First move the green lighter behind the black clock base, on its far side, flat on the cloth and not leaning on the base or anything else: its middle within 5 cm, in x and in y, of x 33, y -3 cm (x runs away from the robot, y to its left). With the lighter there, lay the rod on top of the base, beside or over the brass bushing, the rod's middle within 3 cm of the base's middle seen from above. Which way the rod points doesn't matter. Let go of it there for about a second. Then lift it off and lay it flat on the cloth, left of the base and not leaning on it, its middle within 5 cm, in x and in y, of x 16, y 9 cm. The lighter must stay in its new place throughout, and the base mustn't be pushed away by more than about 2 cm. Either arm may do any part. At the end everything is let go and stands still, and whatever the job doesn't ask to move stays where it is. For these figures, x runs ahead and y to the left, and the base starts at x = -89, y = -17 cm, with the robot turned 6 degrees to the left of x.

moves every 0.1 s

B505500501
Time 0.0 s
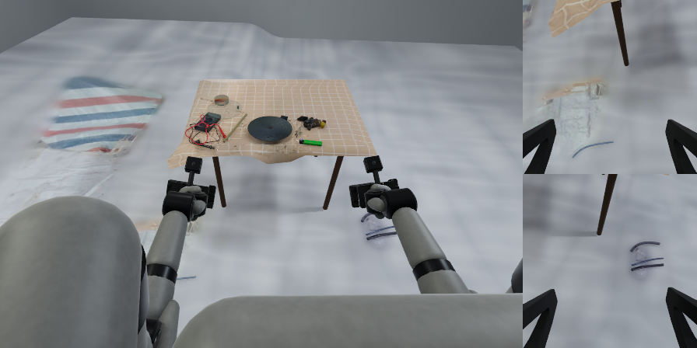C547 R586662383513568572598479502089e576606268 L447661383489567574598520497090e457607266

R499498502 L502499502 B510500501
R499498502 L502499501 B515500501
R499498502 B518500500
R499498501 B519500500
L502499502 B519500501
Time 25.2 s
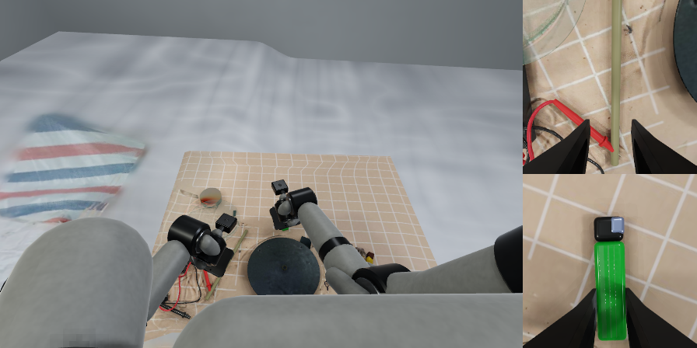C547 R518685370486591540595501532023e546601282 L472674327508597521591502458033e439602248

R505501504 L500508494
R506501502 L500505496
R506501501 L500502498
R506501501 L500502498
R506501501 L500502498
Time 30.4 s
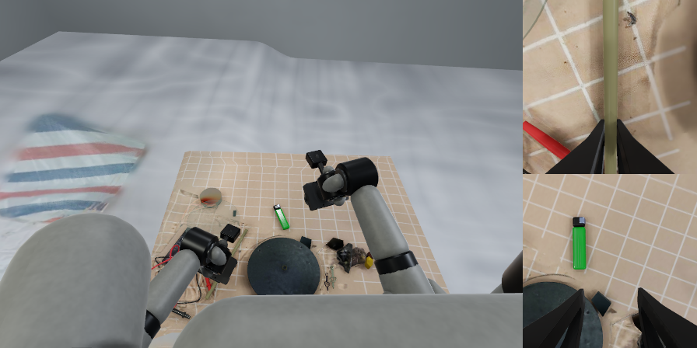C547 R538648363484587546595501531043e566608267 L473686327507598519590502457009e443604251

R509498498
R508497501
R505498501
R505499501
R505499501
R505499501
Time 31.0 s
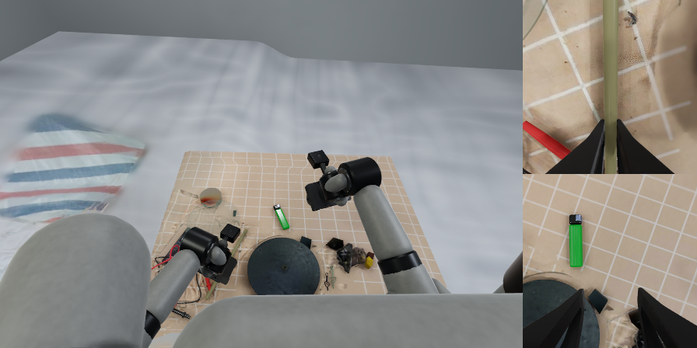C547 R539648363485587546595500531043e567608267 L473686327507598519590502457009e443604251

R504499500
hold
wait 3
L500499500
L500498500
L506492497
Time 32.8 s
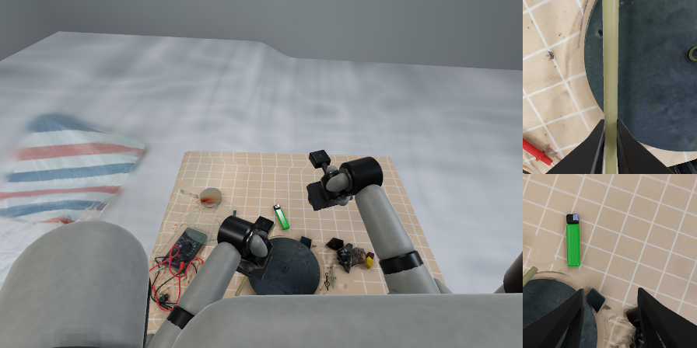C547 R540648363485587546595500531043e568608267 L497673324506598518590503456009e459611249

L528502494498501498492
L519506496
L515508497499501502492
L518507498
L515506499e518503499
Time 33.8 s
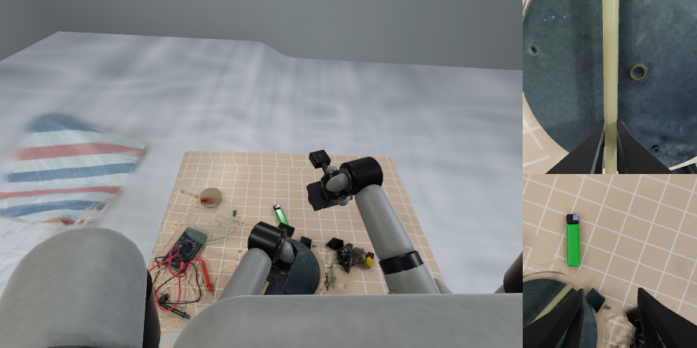C547 R540648363485587546595500531043e568608267 L508678322506599515589501455009e471613249

L502509499
L502509500
L502506500
L502503500
hold
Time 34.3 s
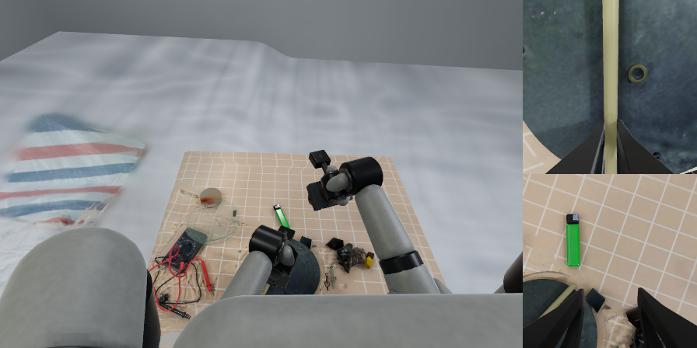C547 R540648363485587546595500531043e568608267 L508681321506599515589501455009e471613249

hold
hold
hold
hold
hold
hold
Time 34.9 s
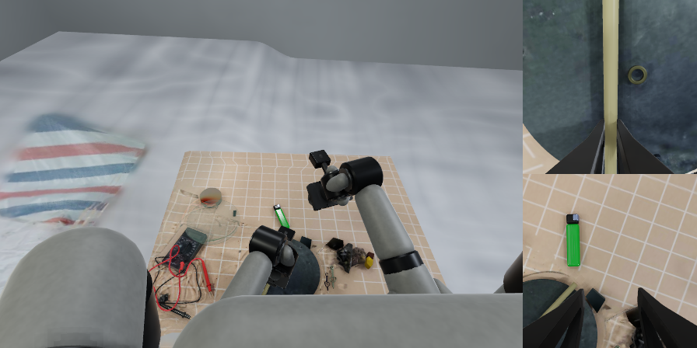C547 R540648363485587546595500531043e568608267 L508681321506599515589501455009e471613249

L500500500499500501530
L500500500499500501530
L500500500500500500523
hold
hold
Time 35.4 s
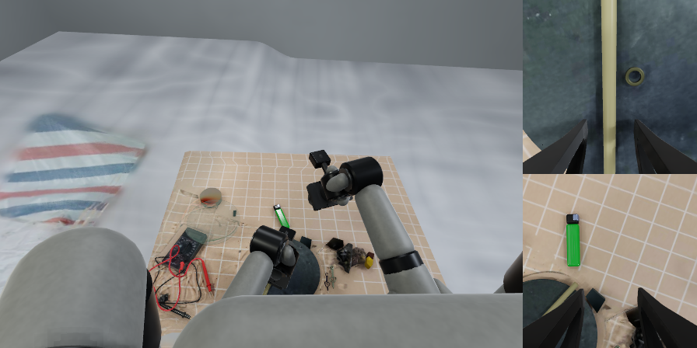C547 R540648363485587546595500531043e568608267 L509681321507599515589501455038e472613249

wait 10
L500501500
L499503500
L499503499500500500462
L499502499500500500462
L500502500500500500478
L500501501500500500492
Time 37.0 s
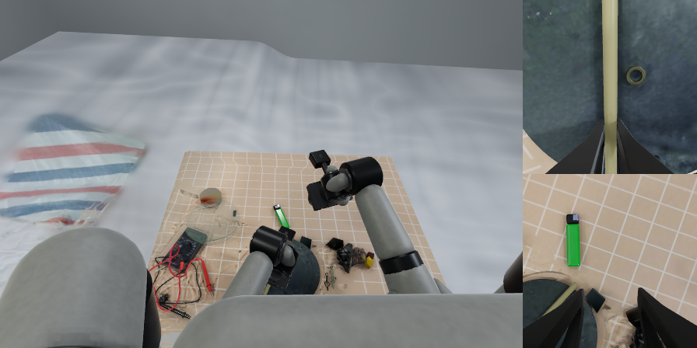C547 R540648363485587546595500531043e568608267 L509681321506599515589501455009e471613249

L500502500500500500492
L500502500499500500492
hold
L500502499
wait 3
L501489499
L501478499
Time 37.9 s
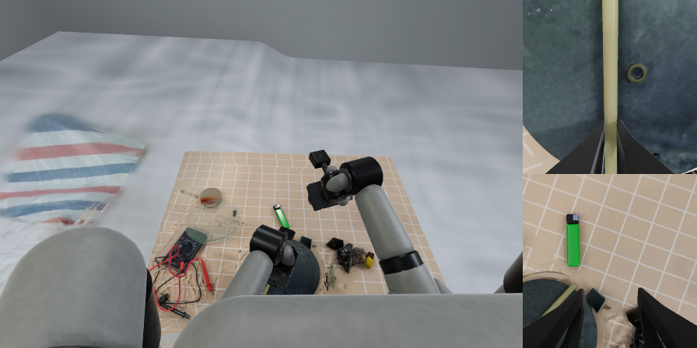C547 R540648363485587546595500531043e568608267 L508680321506599514589501455009e471613249

L486479505502499500492
L473489507503498499492
L463496505502497500492
L462497506502496500492
L466497507502497499492
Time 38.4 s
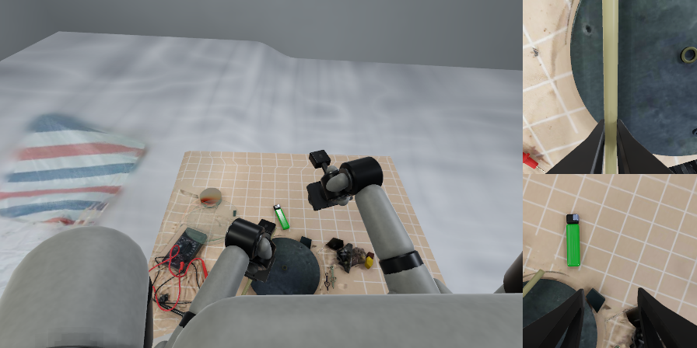C547 R540648363485587546595500531043e568608267 L494676323506598516591501459009e463612247

L465498508503497499492
L476498505
L485506505
L490512504501499499492
L488514502
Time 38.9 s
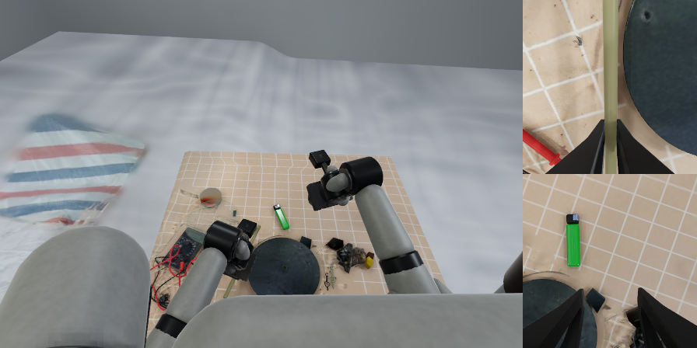C547 R540648363485587546595500531043e568608267 L484679325506598519592501462009e457611246

L490511502
L493509502
L495504502
L497504502
L500505502
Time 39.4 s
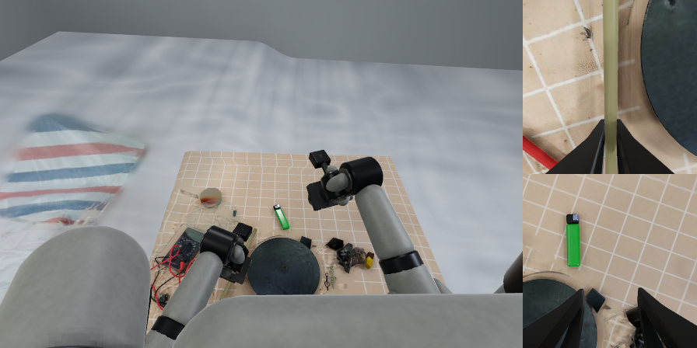C547 R540648363485587546595500531043e568608267 L482683325506598518593501462009e456611246

L499506502
L500505503
L500506503
L500503504
L500501503e496498502
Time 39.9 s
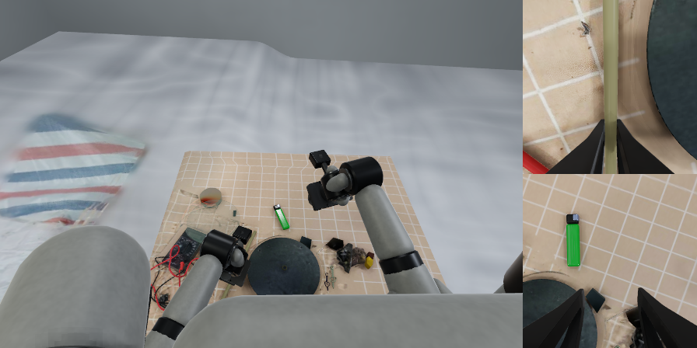C547 R540648363485587546595500531043e568608267 L482686325507598518593500462009e456610246

L500499502e496498502
L499499502
L498499502
L498499502
L498499502
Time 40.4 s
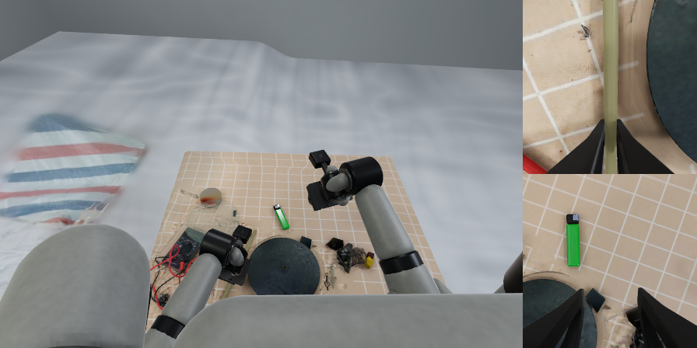C547 R540648363485587546595500531043e568608267 L482686325507598518593500463009e455610247

hold
hold
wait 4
L501500500501500500520
L501500500501500500520
L501501499500500500516
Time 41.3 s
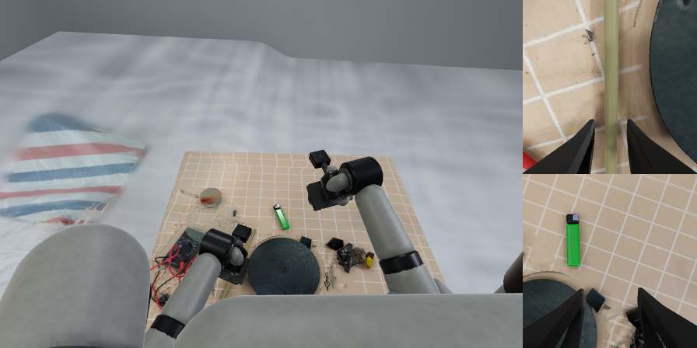C547 R540648363485587546595500531043e568608267 L482686326507598519593501462027e455610247

L500500499
hold
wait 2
L500492500
L500484500
L500471502501499499500
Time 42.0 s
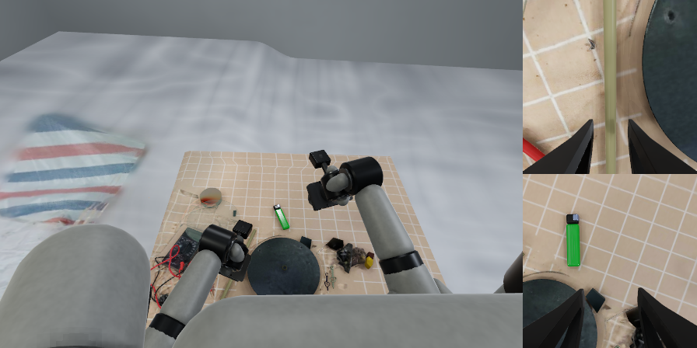C547 R540648363485587546595500531043e568608267 L483681327507598521592501462028e455610247

L499464503502499498500
L499460512508499497500
L499461517511500496500
L500471512509500496500
L499480508506499497500
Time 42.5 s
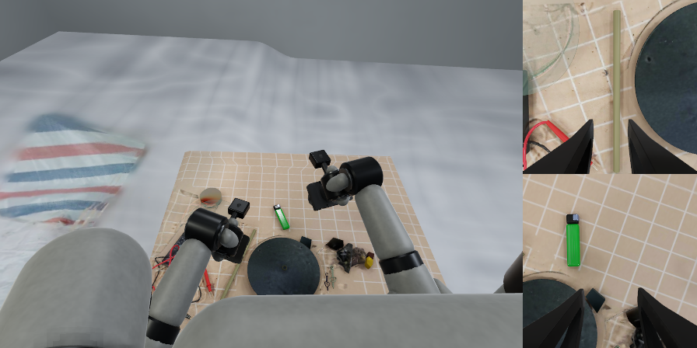C547 R540648363485587546595500531043e568608267 L483662333512593534593502463028e452609245

L500492503502499498500
Le496498501
Le496498501
L496502501
L496501502
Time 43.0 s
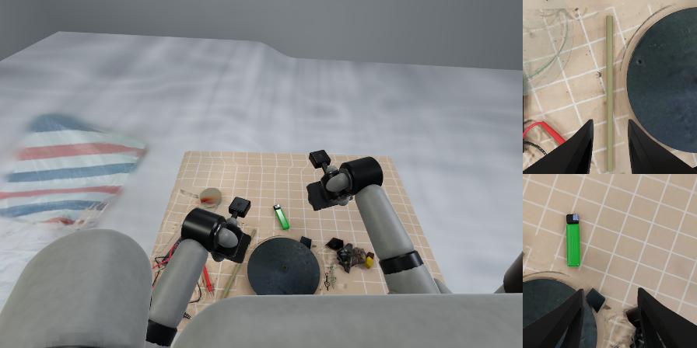C547 R540648363485587546595500531043e568608267 L484661332514593534593499463028e451609244

L496501502
L497501502
L498500502
hold
hold
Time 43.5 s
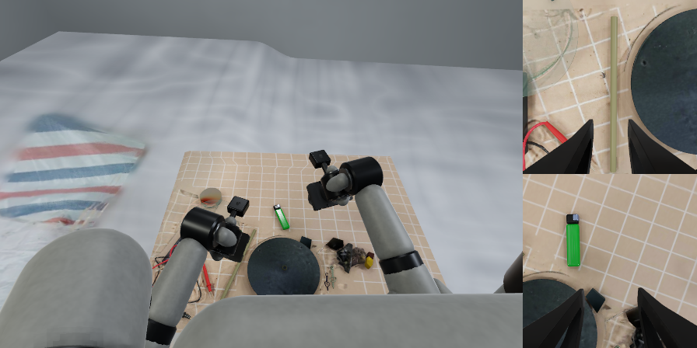C547 R540648363485587546595500531043e568608267 L483661333514593535593500463028e451609244

hold
hold
hold
hold
hold
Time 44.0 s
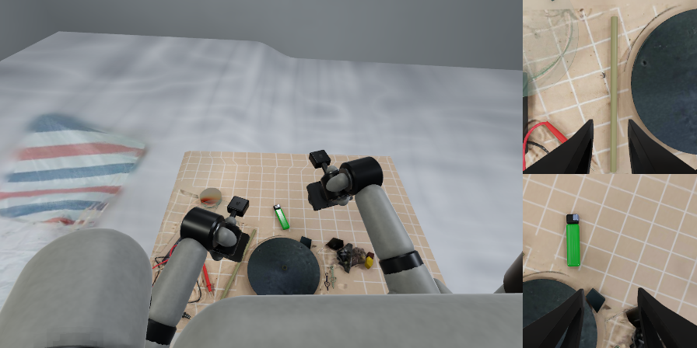C547 R540648363485587546595500531043e568608267 L483661333514593535593500463028e451609244

hold
hold
hold
hold
hold
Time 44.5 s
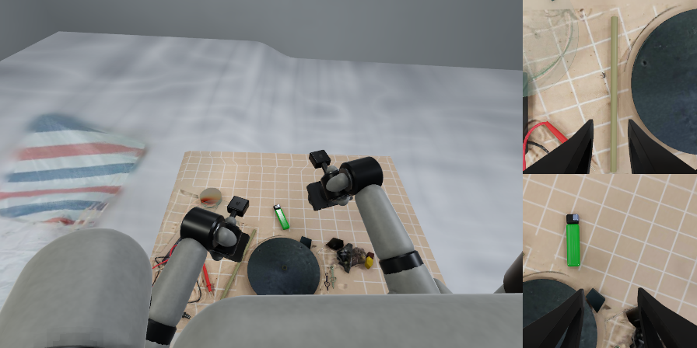C547 R540648363485587546595500531043e568608267 L483661333514593535593500463028e451609244

done
